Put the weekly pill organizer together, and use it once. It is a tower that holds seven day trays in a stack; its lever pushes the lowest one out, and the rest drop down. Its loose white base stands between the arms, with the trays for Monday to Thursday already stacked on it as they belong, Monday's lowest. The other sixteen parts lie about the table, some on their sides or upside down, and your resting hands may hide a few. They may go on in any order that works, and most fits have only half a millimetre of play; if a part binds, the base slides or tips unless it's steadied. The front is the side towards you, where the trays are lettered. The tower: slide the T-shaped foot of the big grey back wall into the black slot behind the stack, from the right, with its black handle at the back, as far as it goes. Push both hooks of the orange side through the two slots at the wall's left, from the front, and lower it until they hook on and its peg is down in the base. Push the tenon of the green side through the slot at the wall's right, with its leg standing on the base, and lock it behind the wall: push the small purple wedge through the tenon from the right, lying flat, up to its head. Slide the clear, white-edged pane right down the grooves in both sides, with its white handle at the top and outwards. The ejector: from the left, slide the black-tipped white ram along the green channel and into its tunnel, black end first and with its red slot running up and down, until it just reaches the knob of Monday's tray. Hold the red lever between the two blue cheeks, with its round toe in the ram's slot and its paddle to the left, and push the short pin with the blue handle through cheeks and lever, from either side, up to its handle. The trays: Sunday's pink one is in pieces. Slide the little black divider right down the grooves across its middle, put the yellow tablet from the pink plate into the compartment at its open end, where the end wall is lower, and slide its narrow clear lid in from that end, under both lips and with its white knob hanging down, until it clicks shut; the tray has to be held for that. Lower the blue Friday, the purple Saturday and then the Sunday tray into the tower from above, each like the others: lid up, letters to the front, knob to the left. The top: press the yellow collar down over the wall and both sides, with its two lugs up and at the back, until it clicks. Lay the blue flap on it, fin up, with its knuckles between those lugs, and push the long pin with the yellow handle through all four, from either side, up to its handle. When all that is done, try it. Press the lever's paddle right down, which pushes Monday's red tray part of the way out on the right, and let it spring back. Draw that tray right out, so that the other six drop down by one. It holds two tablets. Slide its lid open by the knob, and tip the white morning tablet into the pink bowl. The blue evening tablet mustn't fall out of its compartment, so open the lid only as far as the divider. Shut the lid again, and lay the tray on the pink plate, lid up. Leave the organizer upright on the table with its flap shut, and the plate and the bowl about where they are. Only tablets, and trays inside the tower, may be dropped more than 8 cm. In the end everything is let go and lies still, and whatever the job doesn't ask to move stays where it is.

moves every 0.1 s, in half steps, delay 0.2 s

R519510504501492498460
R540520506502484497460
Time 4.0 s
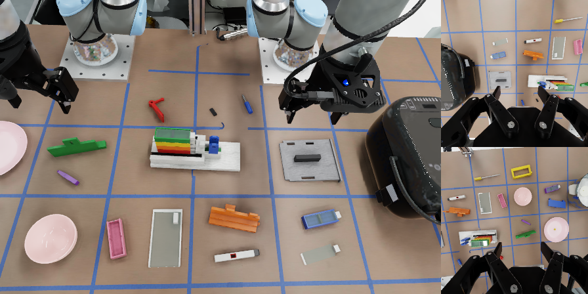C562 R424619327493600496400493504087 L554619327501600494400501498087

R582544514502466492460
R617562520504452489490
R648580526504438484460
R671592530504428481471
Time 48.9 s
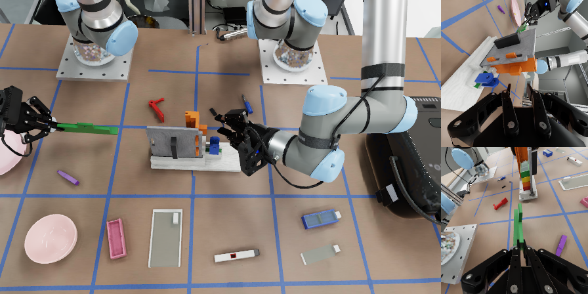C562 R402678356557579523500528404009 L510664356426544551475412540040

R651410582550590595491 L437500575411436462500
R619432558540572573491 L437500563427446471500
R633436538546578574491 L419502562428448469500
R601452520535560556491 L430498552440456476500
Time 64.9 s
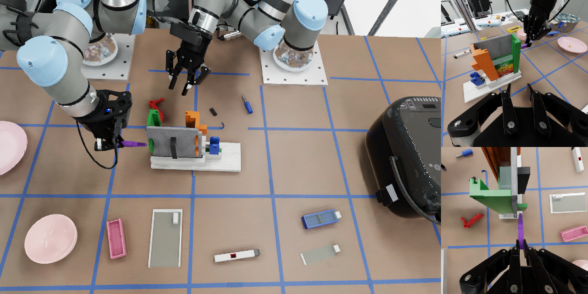C562 R444674340517598500500500400012 L480666380467569436411499546040

R515500502
R513502501
R512502500
R510502499
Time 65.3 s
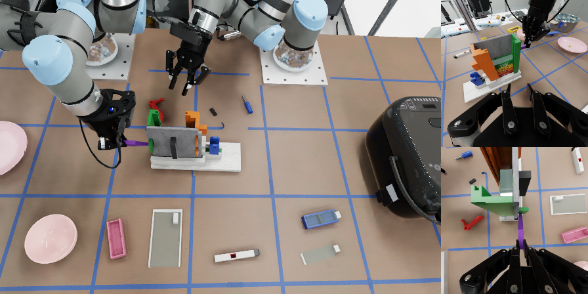C562 R446674341517598500499500400012 L480666380467569436411499546040

R505502498
hold
hold
hold
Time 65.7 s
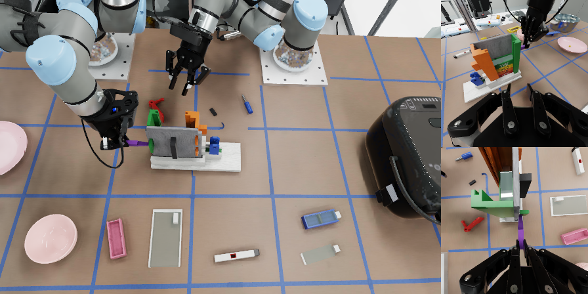C562 R447675341518598500499500400012 L480666380467569436411499546040

hold
R507500499
R516500500
R522500501
R527500501
R530500500
R530500500
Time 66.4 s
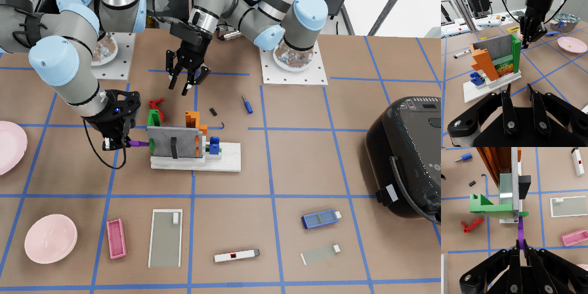C562 R449675341518598500499500400012 L480666380467569436411499546040

R528500500
R525500500
R522500501
R519500499
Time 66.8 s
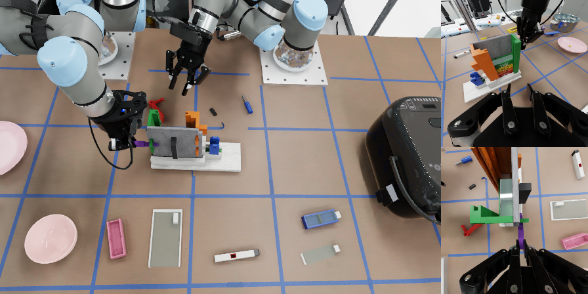C562 R453675341518598500499500400012 L480666380467569436411499546040

R516500500
R516500500
R511500501
R506500501
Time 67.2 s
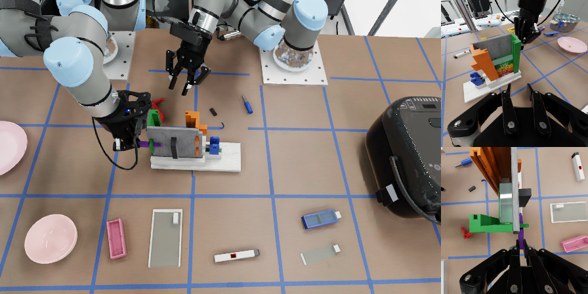C562 R455675341517598500499500400012 L480666380467569436411499546040

R504500500
hold
hold
hold
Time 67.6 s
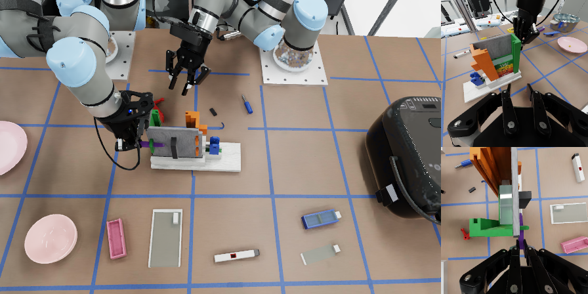C562 R456675341517598500499500400012 L480666380467569436411499546040

R502500501500500500514
R501500503500500500512
R501500503500500500512
R501500503500500500512
R499500502500500500510
